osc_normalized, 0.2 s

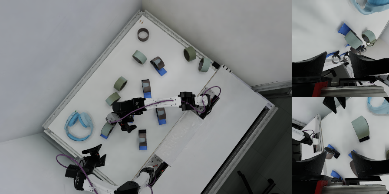R 319 157 172, -14 84 -53, 85 -17 -49, 91. L 339 377 125, 24 -37 -90, 72 -56 42, 81. Camera 292 -6 1184, 4 -6 -100, -78 -62 1

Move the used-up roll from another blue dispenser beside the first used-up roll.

[-0.146, -0.046, -0.037, -0.141, 0.165, -0.032, -1.00, -0.135, -0.059, 0.021, 0.032, -0.119, -0.184, -0.77]
